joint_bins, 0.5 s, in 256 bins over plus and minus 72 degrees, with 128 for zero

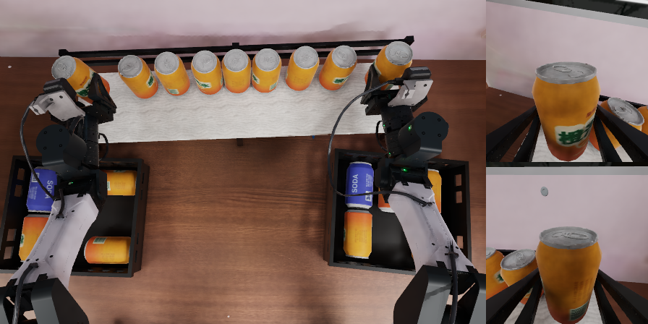R joints -8 123 80 37 -11 -2, 622 -297 223, 100 6 -8, 6 -100 2, 65. L joints 10 116 72 38 1 -10, 587 349 225, 98 16 -10, 18 -97 18, 66. Camera 297 -4 849, 19 2 -98, 1 -100 -1

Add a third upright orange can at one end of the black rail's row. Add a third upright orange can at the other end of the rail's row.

129 145 137 143 128 129 67 129 146 138 146 139 138 67
